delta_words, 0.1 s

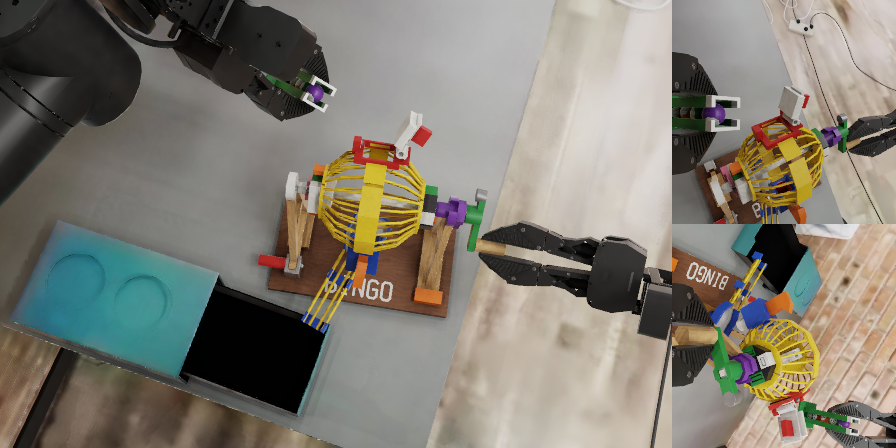R 194 835 265, -90 29 32, 14 -50 86, 17. L -32 677 396, 47 87 16, -49 40 -78, 28. Camera 1013, 0 94 33, 100 0 0

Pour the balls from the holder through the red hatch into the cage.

R right 0 tipaway 0 close 6 L right 27 down 37 away 16 tipaway 11 cw 2 tipleft 5 close 28
